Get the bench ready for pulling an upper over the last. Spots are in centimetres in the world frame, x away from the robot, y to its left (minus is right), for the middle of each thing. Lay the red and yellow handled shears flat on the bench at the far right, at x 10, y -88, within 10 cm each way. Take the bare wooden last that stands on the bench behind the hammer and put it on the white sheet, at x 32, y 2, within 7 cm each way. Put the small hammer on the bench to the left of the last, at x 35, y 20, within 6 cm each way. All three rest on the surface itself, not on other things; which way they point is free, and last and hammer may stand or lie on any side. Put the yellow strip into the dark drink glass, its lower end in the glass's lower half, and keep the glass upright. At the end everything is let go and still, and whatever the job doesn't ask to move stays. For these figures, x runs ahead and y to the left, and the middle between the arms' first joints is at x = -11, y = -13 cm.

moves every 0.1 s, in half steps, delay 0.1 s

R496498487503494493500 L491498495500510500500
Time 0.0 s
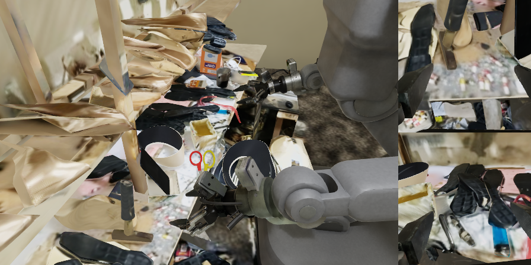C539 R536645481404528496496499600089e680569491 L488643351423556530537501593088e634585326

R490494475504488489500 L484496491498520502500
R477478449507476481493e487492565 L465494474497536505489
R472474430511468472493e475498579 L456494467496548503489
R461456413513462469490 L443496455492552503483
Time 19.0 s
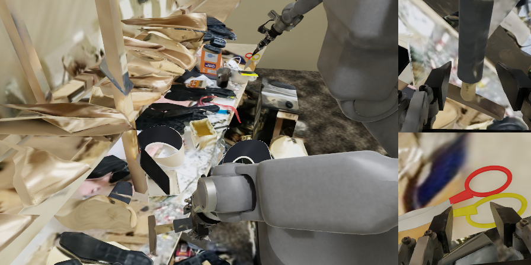C539 R582662631450582529550500586046e651542549 L493662354472589536526543414051e581546289

R541480373510468537492 L487456494531458493505
R535490364511468539492 L480478503535454490505
R524498368510470537491 L476488504535454490506
R516506369508472537495 L474488502535452490500
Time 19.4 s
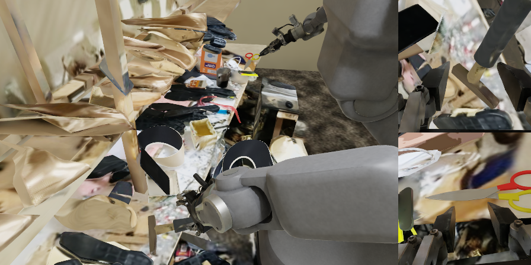C539 R587657608424562520527502596039e666543538 L489654354464581547553559439055e584541287

R501522386508478533500 L474488501535452490500
R495540403508482525500e505596434 L476486502537452490500
R483540424505486519500e494590440 L476486502537452490505
R479530451503494518500 L476488504535454490505
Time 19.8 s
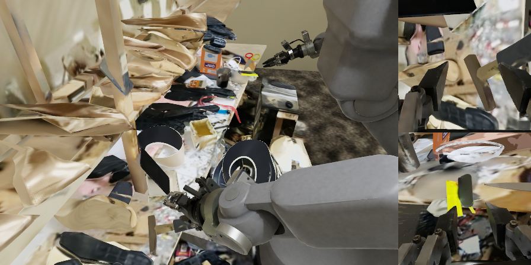C539 R587662585410543508508500600036e670557527 L483650355451570552573566481058e586541287

R486516478504498510500 L477488506535454492506
R497508494 L477486510537452492500
Re504520475 L480488514539454489500
Re503524469 L478486516539454489500
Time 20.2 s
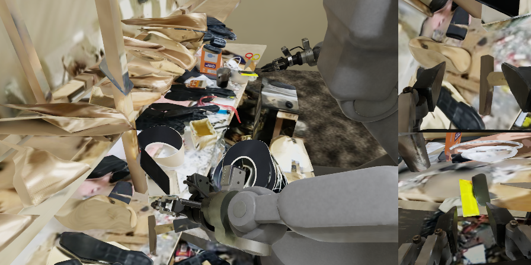C539 R585664580408537507506498600036e668565522 L478647354438561550576561521063e588543287

R499496508 L474486513537452490505
R499498504 L472486515537454492505e519544513
L464492516537454492505e518558519
Re499522474 L460496513539452491500
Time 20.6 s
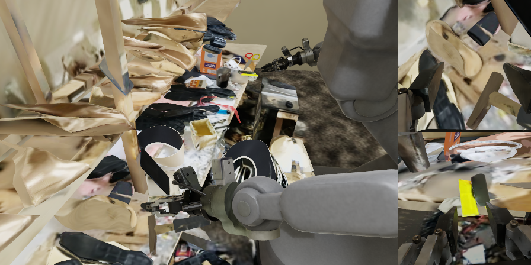C539 R585664580408537507507498600036e669568519 L471644356424552539562541566068e590550289

Re499526470 L450500515539452491500
R497494507 L444506514537454492500
L435508511535454492505
L432508506535454492505
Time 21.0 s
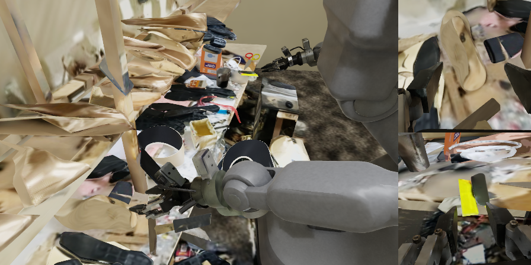C539 R585665580408537507507498600036e669570516 L460646358417550524536515592070e590565296

Re496520478 L446504505528466495500
Re496522476 L462504501518476497500
R499496504 L479502498508488499500e500528524
L492498503e504514511
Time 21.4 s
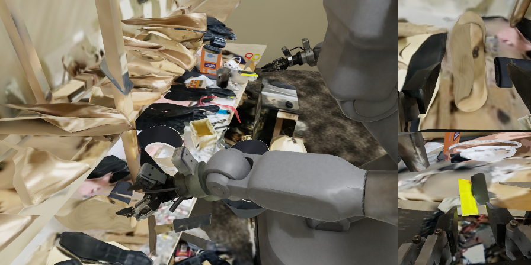C539 R585665581408537507507498600036e668572514 L451647359414550514514498599074e588576305

hold
L502502502
hold
hold
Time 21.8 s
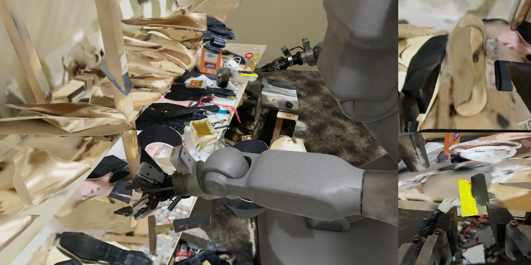C539 R585664581408538507507498600036e668572513 L450646359414549513513497599074e588578306

hold
hold
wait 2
R487514498500494498500 L486510502
R473526497498490498500 L470520503
